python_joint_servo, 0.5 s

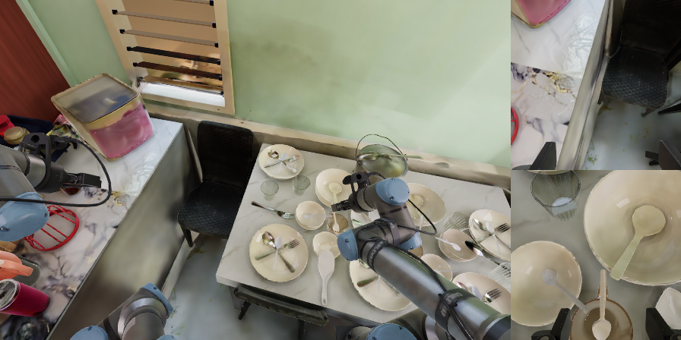R joints -72 -80 -137 -29 89 3, 460 -379 114, 41 11 -90, 25 -97 0, 67. L joints -46 -55 -111 -86 71 41, 377 445 375, 46 -3 -88, 0 -100 3, 88. Camera -42 -29 953, 63 -1 -78, -1 -100 1
right.servo_j([-1.259, -1.395, -2.393, -0.509, 1.561, 0.050])
right.gripper.move(0.067)
left.servo_j([-0.797, -0.956, -1.929, -1.499, 1.243, 0.709])
left.gripper.move(0.088)

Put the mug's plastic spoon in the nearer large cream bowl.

right.servo_j([-1.255, -1.624, -2.421, -0.260, 1.556, 0.071])
right.gripper.move(0.018)
